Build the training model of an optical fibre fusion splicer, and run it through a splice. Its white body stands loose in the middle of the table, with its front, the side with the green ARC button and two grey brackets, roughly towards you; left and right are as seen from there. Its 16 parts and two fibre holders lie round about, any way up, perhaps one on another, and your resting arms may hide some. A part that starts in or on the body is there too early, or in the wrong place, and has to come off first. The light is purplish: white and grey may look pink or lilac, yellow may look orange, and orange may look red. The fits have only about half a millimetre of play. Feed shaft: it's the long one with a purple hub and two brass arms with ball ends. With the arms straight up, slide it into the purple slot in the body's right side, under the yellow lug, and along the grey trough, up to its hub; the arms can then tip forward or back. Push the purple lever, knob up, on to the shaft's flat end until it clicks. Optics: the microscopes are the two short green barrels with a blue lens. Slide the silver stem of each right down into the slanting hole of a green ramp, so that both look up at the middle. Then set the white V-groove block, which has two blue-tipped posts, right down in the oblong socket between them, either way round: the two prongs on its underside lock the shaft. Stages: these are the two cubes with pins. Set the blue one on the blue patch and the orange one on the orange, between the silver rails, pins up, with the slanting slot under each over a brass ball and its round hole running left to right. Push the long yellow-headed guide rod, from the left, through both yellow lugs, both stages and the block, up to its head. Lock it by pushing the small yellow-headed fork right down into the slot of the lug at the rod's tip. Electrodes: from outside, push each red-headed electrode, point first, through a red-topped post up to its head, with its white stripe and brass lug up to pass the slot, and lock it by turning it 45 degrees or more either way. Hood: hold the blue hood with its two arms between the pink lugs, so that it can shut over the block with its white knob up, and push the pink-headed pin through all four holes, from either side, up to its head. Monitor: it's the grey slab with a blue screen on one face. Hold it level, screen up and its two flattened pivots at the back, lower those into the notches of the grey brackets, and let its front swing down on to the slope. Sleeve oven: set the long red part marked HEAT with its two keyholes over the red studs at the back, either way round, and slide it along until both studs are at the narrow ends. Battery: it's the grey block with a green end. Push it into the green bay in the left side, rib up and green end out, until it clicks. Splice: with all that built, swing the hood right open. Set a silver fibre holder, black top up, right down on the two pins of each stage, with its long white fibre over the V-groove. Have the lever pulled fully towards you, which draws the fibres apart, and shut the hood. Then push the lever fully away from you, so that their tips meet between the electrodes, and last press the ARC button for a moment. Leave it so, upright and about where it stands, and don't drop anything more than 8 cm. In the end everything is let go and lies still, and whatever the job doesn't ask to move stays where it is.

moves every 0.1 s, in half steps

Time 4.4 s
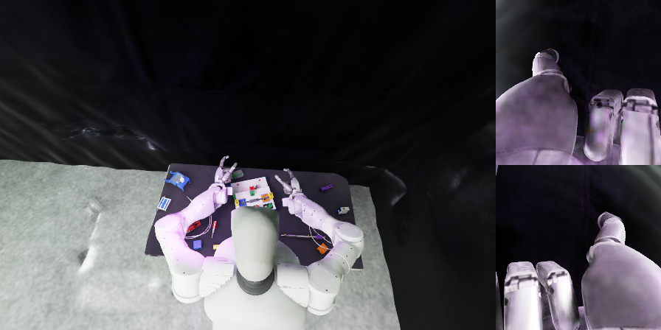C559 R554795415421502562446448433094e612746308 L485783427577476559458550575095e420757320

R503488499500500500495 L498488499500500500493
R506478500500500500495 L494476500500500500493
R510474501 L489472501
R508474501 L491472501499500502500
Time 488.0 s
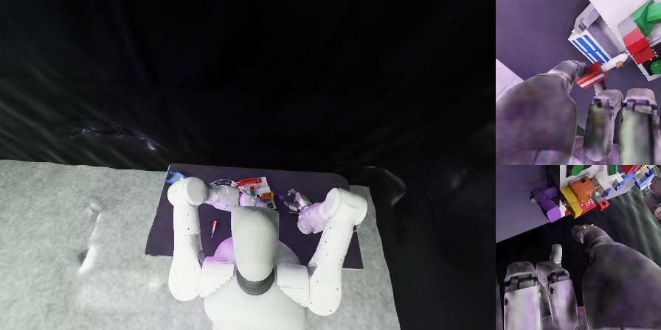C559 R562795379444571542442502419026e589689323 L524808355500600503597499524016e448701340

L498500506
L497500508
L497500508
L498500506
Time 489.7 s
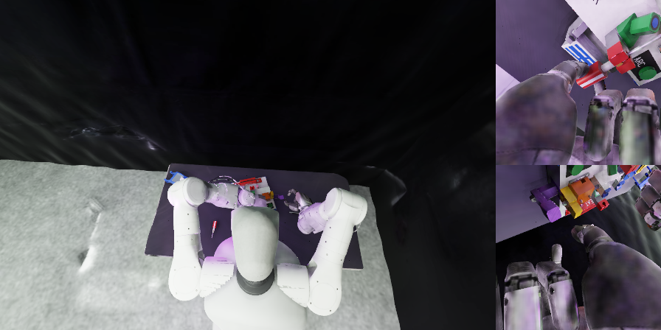C559 R562795379444571542442502419026e589689323 L523808360500600503597499524016e448702340

L499500510
L497498508
L497498508
L499500508
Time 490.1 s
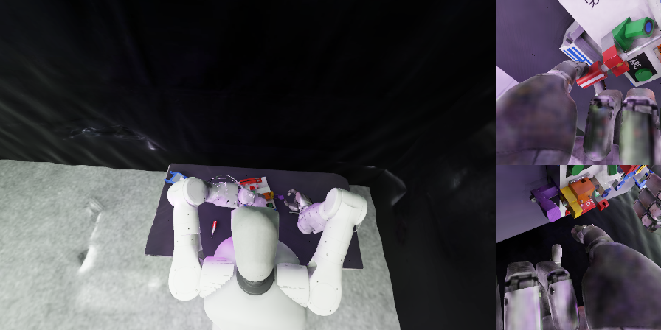C559 R562795379444571542442502419026e589689323 L523808361500600503597499524016e448702340

L499500510
L497500508
L497500508
L499500508
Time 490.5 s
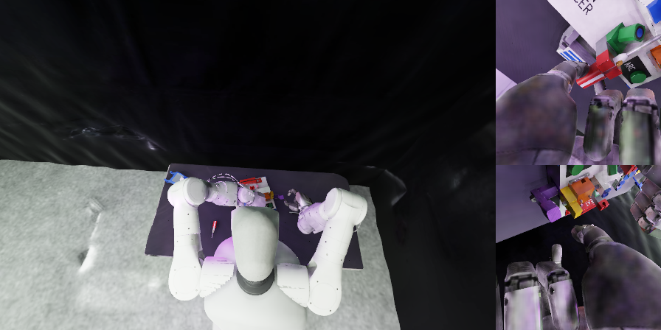C559 R562795379444571542442502419026e589689323 L522808363501600503597499524016e448703340

L500500506
L499500504
L499500504
L499500504
L499500504
L501500504
L501500504
L499500504
L499500504
L499500504
L499500504
L501500504
L501500504
L499500504
L499500504503500484500
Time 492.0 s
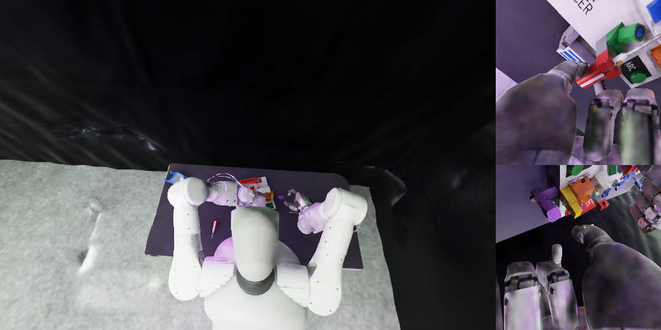C559 R562795379444571542442502419026e589689323 L522808363503600503597496523016e447704340

L499500504507500468500
L499500504510498465500
L499502504510496465500
L498502506508498465500
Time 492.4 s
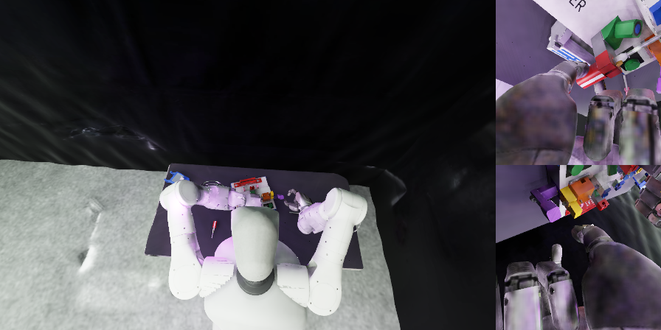C559 R562795379444571542442502419026e589689323 L522808363529595509593470522016e438709340

L499502504508498465500
L499502504508498465500
L499502504508498465500
L499502504507498467500
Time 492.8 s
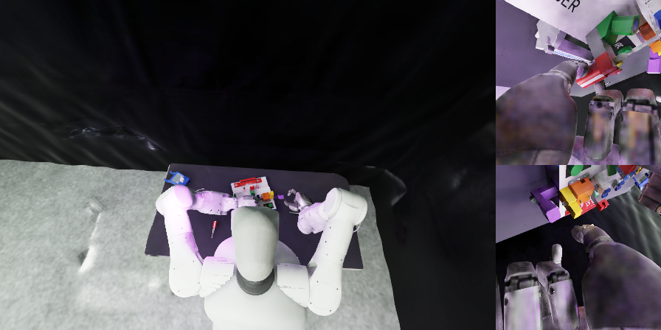C559 R562795379444571542442502419026e589689323 L522808363551585513583447519016e433718339

L499504504507498467500e458576481
L499504504505496480525e466554482
L495504502499496496525
L497502501500500500511
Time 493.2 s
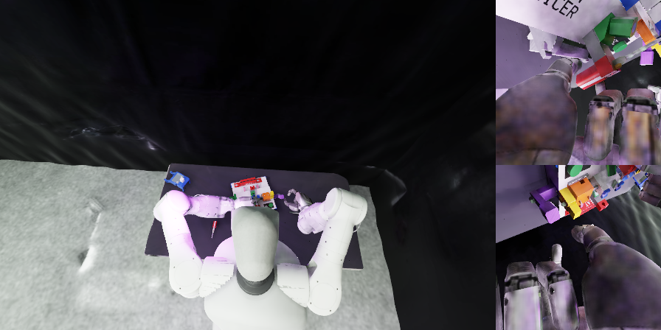C559 R562795379444571542442502419026e589689323 L522809364563575517573434518034e427727337

hold
hold
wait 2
L500500500497500516500
L500500500493500532500
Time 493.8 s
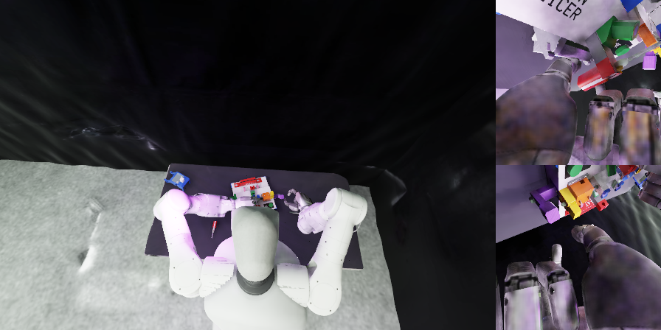C559 R562795379444571542442502419026e589689323 L522809363557581515578441520034e428724337

L502494501493500533500
L502496501493500532500e508466503
L502498501493500532500e511472504
L500498500491500533500
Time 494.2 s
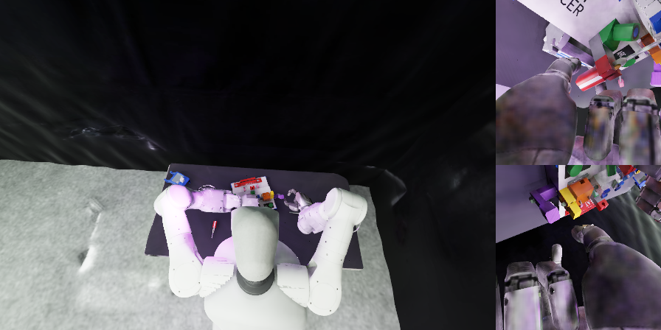C559 R562795379444571542442502419026e589689323 L522809364534593510591464523034e432716338

L500496500493500533500
L502496501493500532500
L502498501493502532500
L502498501493502533500
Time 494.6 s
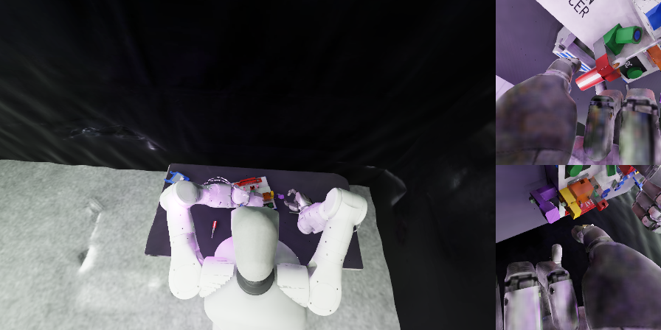C559 R562795379444571542442502419026e589689323 L522809364513599505596486524034e438710340

L503498499493500533500
L503498499493500533500
L503498499496500518477
L503498499499500502477
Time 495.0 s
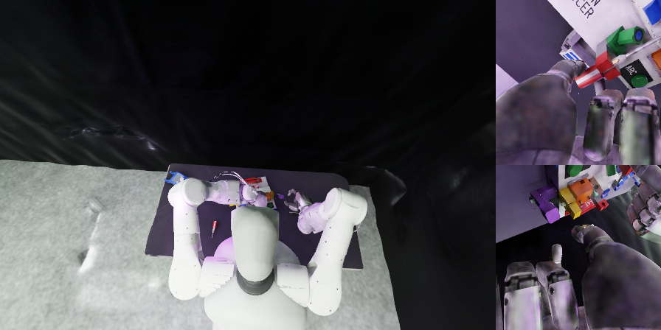C559 R562795379444571542442502419026e589689323 L522808363493600501597507524021e447706341

L499500502500500500494
hold
hold
hold
L497500501503500484500
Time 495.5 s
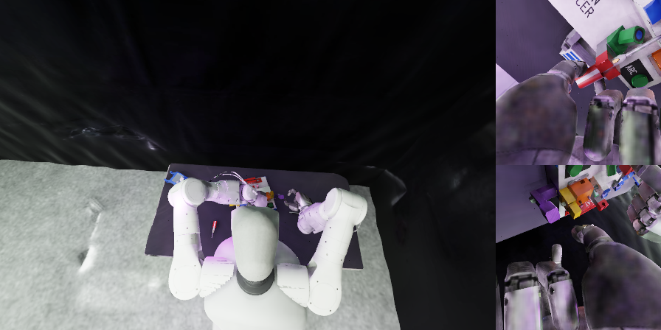C559 R562795379444571542442502419026e589689323 L522808363495600501597504523020e445706341

L498502499508500469500
L497502501508498465500
L497502501508498465500
L497502501507500467500
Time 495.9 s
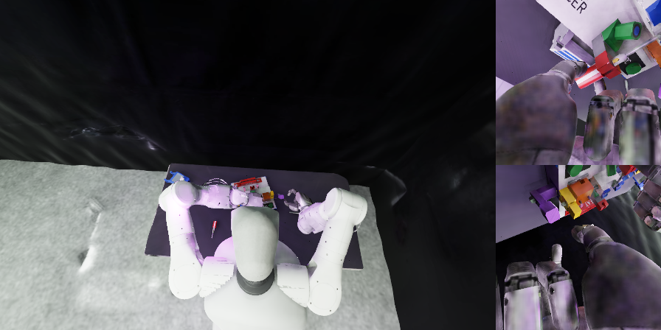C559 R562795379444571542442502419026e589689323 L522808363521597507595478522020e436711339

L497502501507500467500
L498502499508498465500
L498502499508498465500
L497502501505500480500
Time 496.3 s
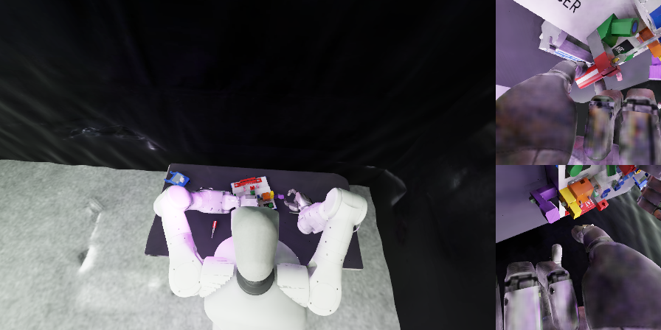C559 R562795379444571542442502419026e589689323 L522808363544589513587455521019e430718338

hold
hold
hold
L500502500499498502517
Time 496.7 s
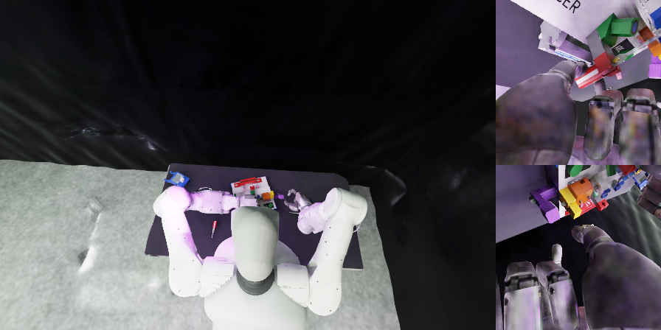C559 R562795379444571542442502419026e589689323 L522808363545588513586453520021e429719338

L500502500500498500517
L500500500500500500507
L500498500
hold
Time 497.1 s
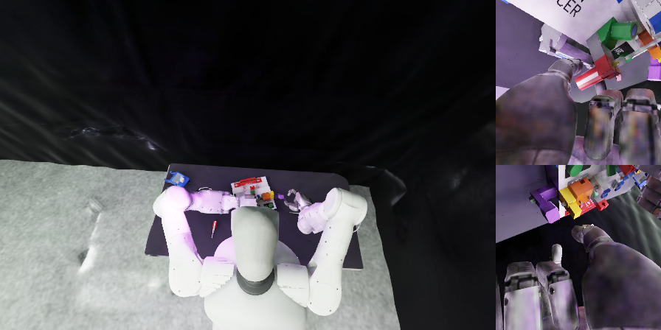C559 R562795379444571542442502419026e589689323 L522809364545589513586454521030e429719338

hold
L497488497
L491478495
L494486498
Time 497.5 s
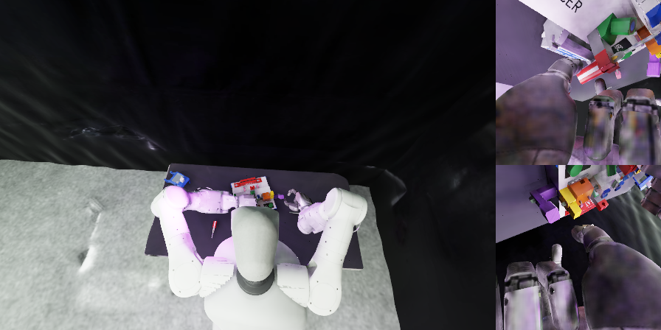C559 R562795379444571542442502419026e589689323 L521806363545588513586453521030e428717337

L494484498
L489478496
L486474497
L489476496
